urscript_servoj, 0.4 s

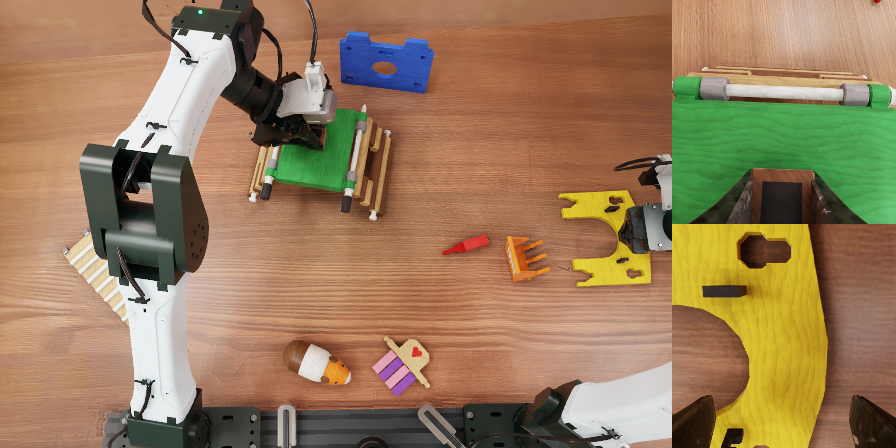R joints -37 102 65 -45 -4 -39, 279 -446 45, 17 0 -99, 3 -100 0, 67. L joints -10 136 120 -77 42 92, 426 61 119, -14 -63 -76, -98 19 2, 26. Camera 50 10 786, 33 3 -94, -1 -100 -4
servoj([-0.6523, 1.7839, 1.1424, -0.7865, -0.0754, -0.6829]) # right
rq_move(68) # right
servoj([-0.1768, 2.3715, 2.0864, -1.3365, 0.7327, 1.6014]) # left
rq_move(182) # left

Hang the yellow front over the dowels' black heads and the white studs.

rq_move(67) # right
servoj([-0.1762, 2.3443, 2.0927, -1.3379, 0.7600, 1.5830]) # left
rq_move(255) # left
